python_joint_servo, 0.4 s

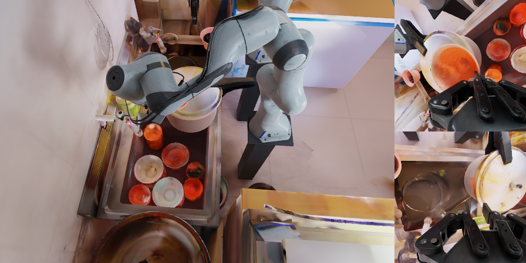R joints 9 -28 7 -133 23 109 9, 386 -66 394, -2 33 -94, 2 94 33, 29. L joints 34 5 -13 -100 -12 81 57, 465 397 364, -28 -35 -89, 51 73 -45, 3. Camera 314 939 1211, 2 -46 -89, -100 -7 1
right.servo_j([0.151, -0.480, 0.127, -2.322, 0.393, 1.894, 0.151])
right.gripper.move(0.029)
left.servo_j([0.601, 0.088, -0.220, -1.740, -0.218, 1.411, 0.987])
left.gripper.move(0.003)

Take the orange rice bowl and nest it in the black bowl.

right.servo_j([0.192, -0.351, 0.199, -2.209, 0.467, 1.980, 0.261])
right.gripper.move(0.030)
left.servo_j([0.564, -0.120, -0.257, -1.984, -0.377, 1.561, 0.754])
left.gripper.move(0.000)
